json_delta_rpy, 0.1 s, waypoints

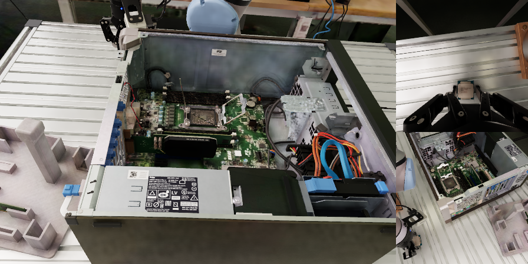R 86 -239 11, 0 0 -100, 13 99 0, 56. Camera 810 -105 492, -67 7 -73, 2 100 8

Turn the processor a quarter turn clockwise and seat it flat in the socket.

{"arm": {"position": {"x": -0.1, "y": -0.8, "z": 0.6}, "rotation": {"roll": 0.1, "pitch": -0.7, "yaw": -0.4}, "grip": 0.18}}
